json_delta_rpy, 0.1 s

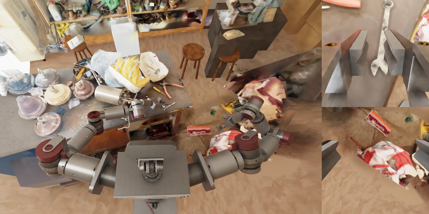R 310 -474 137, 29 -2 -96, 62 -76 21, 82. L 520 -91 49, 40 -55 -74, -73 -67 10, 18. Camera -152 -17 1213, 48 -3 -87, -3 -100 2

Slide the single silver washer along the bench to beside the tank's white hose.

{"left": {"position": {"x": 0.1, "y": 11.5, "z": -0.5}, "rotation": {"roll": -0.7, "pitch": 0.4, "yaw": 3.7}, "grip": 0.23}}
